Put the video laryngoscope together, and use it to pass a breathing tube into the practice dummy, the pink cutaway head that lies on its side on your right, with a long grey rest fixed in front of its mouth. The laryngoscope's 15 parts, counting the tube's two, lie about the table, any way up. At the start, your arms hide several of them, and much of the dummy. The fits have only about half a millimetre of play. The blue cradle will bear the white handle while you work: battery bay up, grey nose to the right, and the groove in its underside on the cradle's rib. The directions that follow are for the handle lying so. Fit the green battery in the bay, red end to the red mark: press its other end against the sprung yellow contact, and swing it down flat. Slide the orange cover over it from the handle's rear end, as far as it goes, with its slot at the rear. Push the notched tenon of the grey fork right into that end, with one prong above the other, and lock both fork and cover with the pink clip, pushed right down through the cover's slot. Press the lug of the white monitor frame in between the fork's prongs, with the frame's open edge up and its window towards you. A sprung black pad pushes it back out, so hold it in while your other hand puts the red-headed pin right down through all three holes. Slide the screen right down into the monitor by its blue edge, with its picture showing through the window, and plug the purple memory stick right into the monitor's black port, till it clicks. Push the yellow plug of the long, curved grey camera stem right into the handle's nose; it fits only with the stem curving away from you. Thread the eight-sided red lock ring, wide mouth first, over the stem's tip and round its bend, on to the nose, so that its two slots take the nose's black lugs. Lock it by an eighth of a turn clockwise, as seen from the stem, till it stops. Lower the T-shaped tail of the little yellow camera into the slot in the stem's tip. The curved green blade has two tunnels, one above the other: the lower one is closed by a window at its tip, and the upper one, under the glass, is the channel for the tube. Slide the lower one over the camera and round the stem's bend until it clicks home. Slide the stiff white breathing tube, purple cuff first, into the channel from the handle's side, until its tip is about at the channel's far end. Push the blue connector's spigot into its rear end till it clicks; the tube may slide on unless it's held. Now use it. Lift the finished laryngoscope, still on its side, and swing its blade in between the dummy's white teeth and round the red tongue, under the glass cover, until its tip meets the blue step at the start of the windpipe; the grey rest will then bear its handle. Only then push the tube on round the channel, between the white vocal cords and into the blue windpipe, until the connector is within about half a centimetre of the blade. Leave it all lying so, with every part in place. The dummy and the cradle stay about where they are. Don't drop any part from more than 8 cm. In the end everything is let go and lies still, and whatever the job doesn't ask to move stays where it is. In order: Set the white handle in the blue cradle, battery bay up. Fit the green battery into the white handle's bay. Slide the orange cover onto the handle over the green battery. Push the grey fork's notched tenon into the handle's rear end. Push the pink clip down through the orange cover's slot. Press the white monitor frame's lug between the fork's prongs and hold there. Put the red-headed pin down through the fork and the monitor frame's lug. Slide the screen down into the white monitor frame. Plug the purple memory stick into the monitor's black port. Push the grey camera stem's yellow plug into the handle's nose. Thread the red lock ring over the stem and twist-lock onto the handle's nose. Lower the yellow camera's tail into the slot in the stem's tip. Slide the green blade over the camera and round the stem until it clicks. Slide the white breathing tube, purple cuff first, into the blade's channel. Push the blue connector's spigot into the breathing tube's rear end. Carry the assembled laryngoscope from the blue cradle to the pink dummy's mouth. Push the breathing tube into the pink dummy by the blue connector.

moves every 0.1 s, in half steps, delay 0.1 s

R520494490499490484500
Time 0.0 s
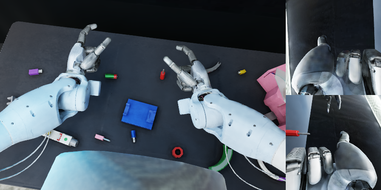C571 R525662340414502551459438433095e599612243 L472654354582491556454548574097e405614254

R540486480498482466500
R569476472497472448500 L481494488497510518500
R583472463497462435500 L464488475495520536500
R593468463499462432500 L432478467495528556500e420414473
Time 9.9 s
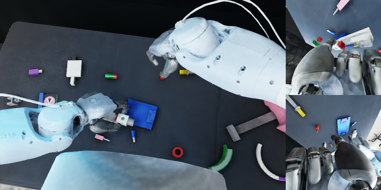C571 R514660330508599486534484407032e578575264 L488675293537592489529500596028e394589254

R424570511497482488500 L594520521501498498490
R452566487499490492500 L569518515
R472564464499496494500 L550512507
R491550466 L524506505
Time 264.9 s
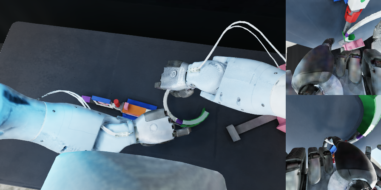C571 R524680319503599513580505440010e576571265 L528671280551584518574446541039e431583274

R494500485500474500492
R494500488501480498492
R496500492501486498492
R498500496500492500492
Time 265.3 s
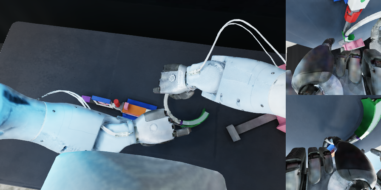C571 R523680316501599514588505453010e575571265 L528671280551584518574446541039e431583274

hold
hold
hold
R500500493500490500492
R499500484502478501492
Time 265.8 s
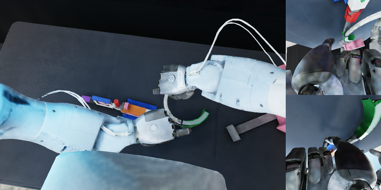C571 R523680315501599514590505457010e574571265 L528671280551584518574446541039e431583274

R496500485502476501492
R495500486500478500492
R496500489500484500492
R498500493500490500492
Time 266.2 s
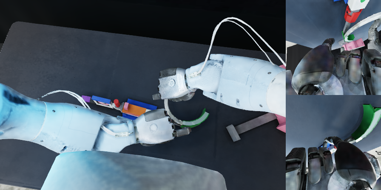C571 R522680312498599515596506472010e574571265 L528671280551584518574446541039e431583274

hold
hold
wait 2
R500500497500494500492
R498500493500488500492
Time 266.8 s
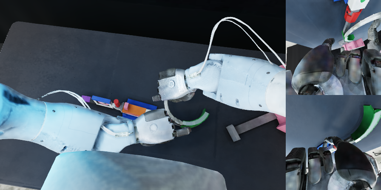C571 R522680311497599514597506476010e573571265 L528671280551584518574446541039e431583274

R498500489501484498492
R498500486501480498492
R498500486500480500492
R498500489500482500492
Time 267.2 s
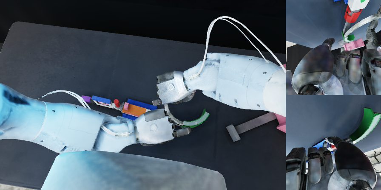C571 R521680309496599514599506489010e572571266 L528671280551584518574446541039e431583274

R500500493500486500492
R499500494500490500492
hold
hold
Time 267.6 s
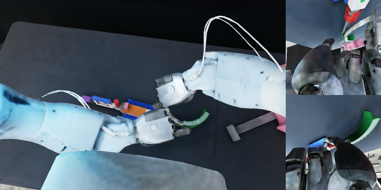C571 R521680307495599514600506498010e572571266 L528671280551584518574446541039e431583274

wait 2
R500500500500500500516
R500500500500500500516
R500500500500500500511
hold
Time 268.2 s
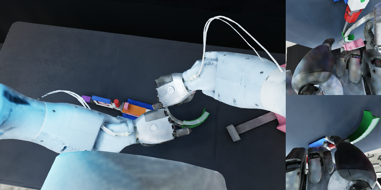C571 R521680307495599514600505498020e572571266 L528671280551584518574446541039e431583274

hold
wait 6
L476492509
L450484520
L421472535e411484475
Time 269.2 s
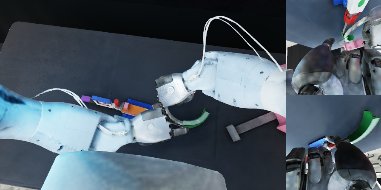C571 R521680307495599514600505498021e572571266 L526670280551584518574446540039e429582273

L401464541e393480462
R502486511 L391464548
R503470520 L392462547
R492456511503500500500 L393462545
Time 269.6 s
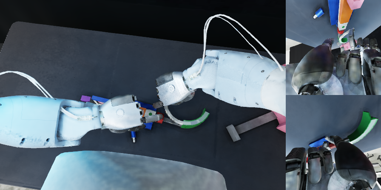C571 R521679308495599514600505498021e572571266 L507664288551584518574446540039e411577267

R481450498503498500500 L393462545e422482444
R453470459507492498505 L405464543e429494444
R431492423510490497505 L414470538
R422512411510488497509 L440476527
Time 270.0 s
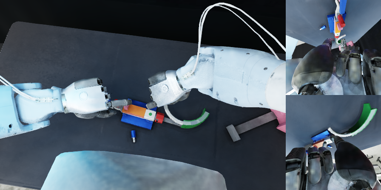C571 R514671303495598517600504502023e570563265 L483656297551584518574447540039e395572256

R424526415509488494508 L456484519
R435536423508490496505 L478492509e478514479
R445540436507492498500 L495498504e484518485
R462534454504494498500e489532512
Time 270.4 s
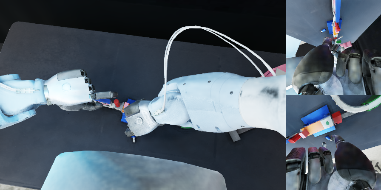C571 R500675288496597523600502509031e562561266 L476653301551584518574446540039e391572251

R472528467504496498500e503534510
R488514486
R495504496
hold
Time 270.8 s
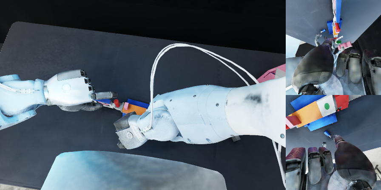C571 R494681280496597526599500513031e561566267 L476653301551584518574446541039e390573250

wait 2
R500510503
R500520503
R499532504500496500500
R498540506
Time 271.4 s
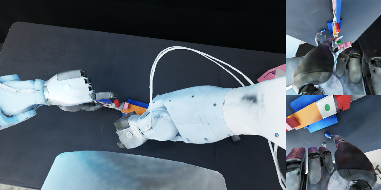C571 R494684281497597526599500513031e560569268 L476653301551584518574446541039e390573250

R498534503e504538505
R499524502e508530503
R502514501500500500484
R502510501500498500484
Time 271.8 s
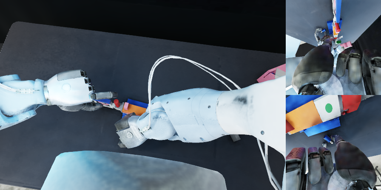C571 R494690282496597526599500514028e560575269 L476653301551584518574446541039e390573250

R500504500500500500476
R500500500500500500485
R500500500500500500489
R500500500500500500489
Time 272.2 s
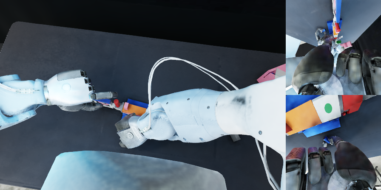C571 R494691282496597526599500514013e560575269 L476653301551584518574446541039e390573250

R500500500500500500489
R500490500
R500478500
R502470501
R502466501
R502474501
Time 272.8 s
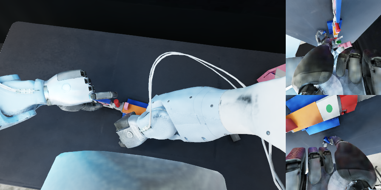C571 R494687282496597526599500515013e560572269 L476653301551584518574446541039e390573250

R500482503
R500490500
hold
hold
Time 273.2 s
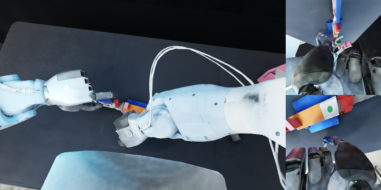C571 R494683282496597526599500515013e562569268 L476653301551584518574446541039e390573250

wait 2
R518482509500508503490
R538464516502514504490
R562442527505524506490
R577426531506530509490
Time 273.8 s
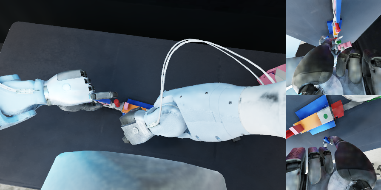C571 R500678284496596527600502507013e568565265 L476653301551584518574446541039e390573250

R580426540506534509490
R575432544506534509490
R563450560506538509490
R553466575504542508490
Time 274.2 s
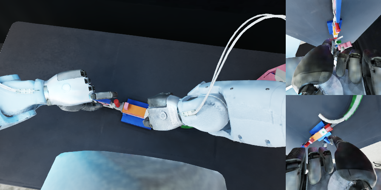C571 R515663293497595532598509482013e584556256 L476653301551584518574446541039e390573250

R535494589501548506490
R518514599501550506490
R492538584498546503490
R473554572496544502490
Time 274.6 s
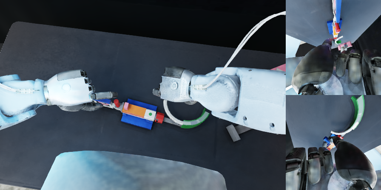C571 R522663312504594533585514449013e585560257 L476653301551584518574446541039e390573250

R452572557494540501490
R439582547493538500490
R438578539494532498490
R445568533494528498490
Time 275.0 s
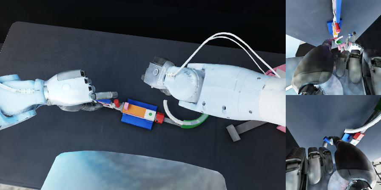C571 R512678325513596526566511426013e573573266 L476653301551584518574446541039e390573250

R460550523496520499490
R471536516496514499490
R486518509498506499490
R493506500
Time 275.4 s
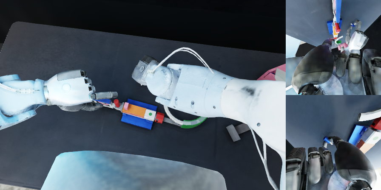C571 R505687330517596521555508417013e563584269 L476653301551584518574446541039e390573250

hold
hold
R500508500
R500514500502500501490
R500518500
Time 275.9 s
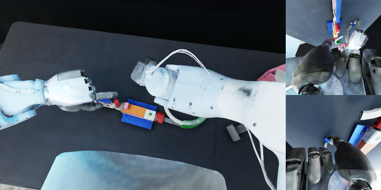C571 R505689330517596521555508417013e562585269 L476653301551584518574446541039e390573250

R500518500500500503490
R498510499
hold
hold
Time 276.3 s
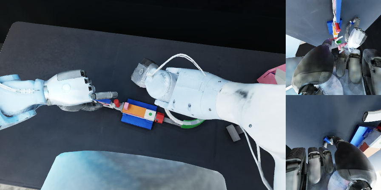C571 R505691330516596522555510417013e562587269 L476653301551584518574446541039e390573250

hold
R500500500500500500514
R500500500500500500505
hold
hold
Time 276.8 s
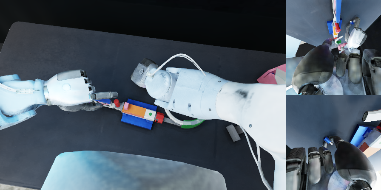C571 R505691330516596522555510417017e562587269 L476653301551584518574446541039e390573250

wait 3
R500496500500500500511
R500494500500500500511
R502496501500500500506
hold
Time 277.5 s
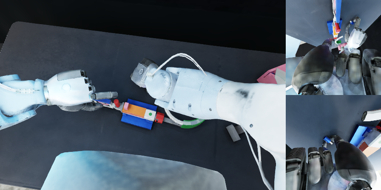C571 R504691330516596522555510417024e562587269 L476653301551584518574446541039e390573250

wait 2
R500482497
R498466496
R498456499496502505500
R498452499491500508500
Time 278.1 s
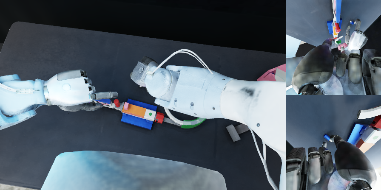C571 R504686329515597521555509417024e564584269 L476653301551584518574446541039e390573250

R502470504476498525506
R507492508464498538506
R511500508464500538506
R505500506469498534500
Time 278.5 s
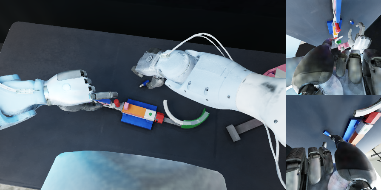C571 R505681330495600502555504416029e569585268 L476653301551584518574446541039e390573250

R504502505476498525500
R502502504484500518500
R499500502491500508500
hold
